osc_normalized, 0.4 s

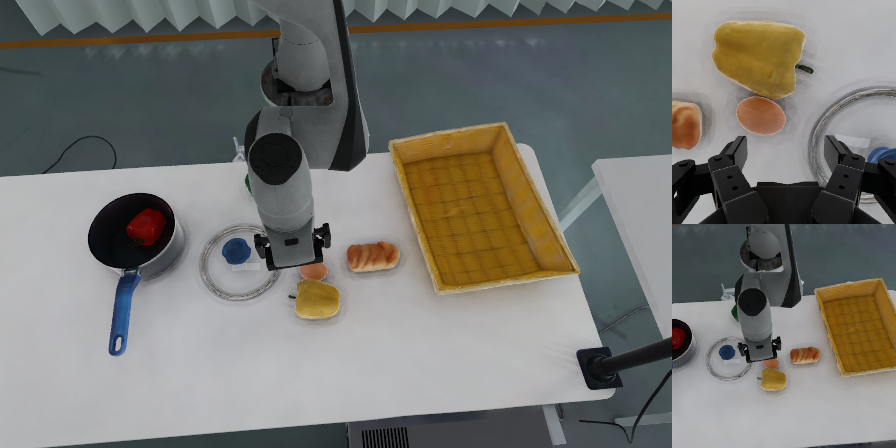R 577 -80 88, -1 0 -100, 3 -100 0, 68. Camera 926 -50 882, -45 6 -89, 14 99 0

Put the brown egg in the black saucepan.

[0.043, 0.098, -0.019, -0.003, 0.000, 0.105, -0.59]
